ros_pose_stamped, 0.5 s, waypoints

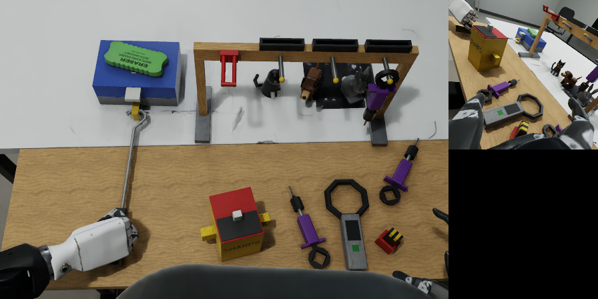R 320 -255 154, 54 79 -28, 82 -43 37, 97, tips 5 80 162, 3 191 169, 0 109 113, -18 110 112, -34 114 112. L 366 234 25, 67 -1 -74, 1 -100 2, 22, tips 15 94 167, 16 141 173, 13 100 115, 31 105 113, 47 106 109. Camera 103 25 872, 45 3 -89, 7 -100 0
right_pose: {position: {x: 0.3204, y: -0.2546, z: 0.1543}, orientation: {x: -0.621, y: -0.504, z: -0.576, w: 0.170}}
right_gripper: {position: 0.0970}
right_thumb: {thumb_x: 0.0048, thumb_y: 0.0797, thumb_z: 0.1621}
right_index: {index_x: 0.0032, index_y: 0.1912, index_z: 0.1691}
right_middle: {middle_x: 0.0000, middle_y: 0.1087, middle_z: 0.1132}
right_ring: {ring_x: -0.0180, ring_y: 0.1104, ring_z: 0.1120}
right_little: {little_x: -0.0339, little_y: 0.1137, little_z: 0.1122}
left_pose: {position: {x: 0.3661, y: 0.2340, z: 0.0254}, orientation: {x: 0.933, y: 0.008, z: 0.360, w: 0.010}}
left_gripper: {position: 0.0218}
left_thumb: {thumb_x: 0.0151, thumb_y: 0.0945, thumb_z: 0.1666}
left_index: {index_x: 0.0163, index_y: 0.1407, index_z: 0.1731}
left_middle: {middle_x: 0.0132, middle_y: 0.1005, middle_z: 0.1154}
left_ring: {ring_x: 0.0308, ring_y: 0.1054, ring_z: 0.1134}
left_little: {little_x: 0.0471, little_y: 0.1057, little_z: 0.1089}

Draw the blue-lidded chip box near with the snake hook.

right_pose: {position: {x: 0.3204, y: -0.2544, z: 0.1545}, orientation: {x: -0.621, y: -0.504, z: -0.576, w: 0.170}}
left_pose: {position: {x: 0.2769, y: 0.2459, z: 0.0200}, orientation: {x: 0.937, y: -0.018, z: 0.349, w: 0.021}}
left_gripper: {position: 0.0004}
left_thumb: {thumb_x: 0.0151, thumb_y: 0.0943, thumb_z: 0.1666}
left_index: {index_x: 0.0163, index_y: 0.1403, index_z: 0.1730}
